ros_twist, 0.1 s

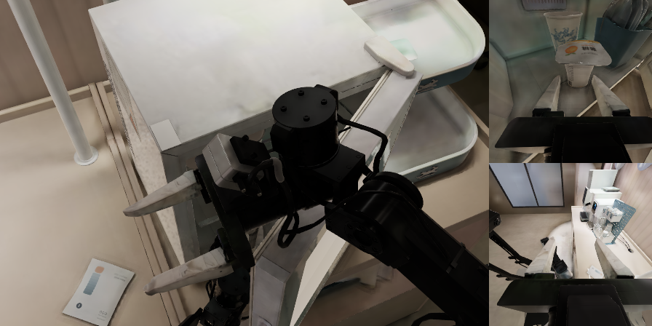R 229 -52 511, 6 99 -13, 100 -6 0, 73. L 419 -247 59, 81 -55 -17, -56 -83 -1, 61. Camera -7 -48 956, 52 -25 -82, -42 -91 1

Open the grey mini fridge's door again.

right_twist: {linear: {x: 0.000, y: 0.000, z: 0.000}, angular: {x: 0.00, y: 0.00, z: 0.00}}
right_gripper: {position: 0.074}
left_twist: {linear: {x: -0.015, y: 0.009, z: 0.005}, angular: {x: 0.02, y: -0.01, z: -0.02}}
left_gripper: {position: 0.064}
